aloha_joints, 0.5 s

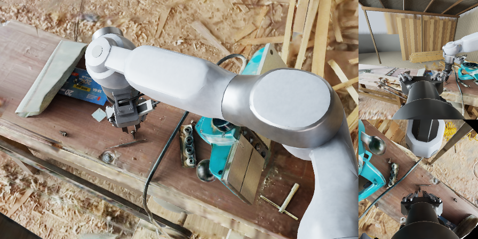R joints -151 -89 96 56 -8 43 -63, 557 46 23, 0 1 -100, -18 98 1, 18. L joints 100 -62 -73 -136 -41 33 21, 420 330 258, 93 -26 -25, -26 -96 0, 90. Camera 121 -26 941, 44 -4 -90, -10 -100 0
[1.743, -1.078, -1.277, -2.366, -0.723, 0.583, 0.362, 1.00, -2.640, -1.557, 1.671, 0.983, -0.148, 0.754, -1.099, 0.20]

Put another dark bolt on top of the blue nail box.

[1.743, -1.078, -1.277, -2.366, -0.723, 0.583, 0.362, 1.00, -2.662, -1.567, 1.662, 0.961, -0.174, 0.753, -1.081, 0.00]
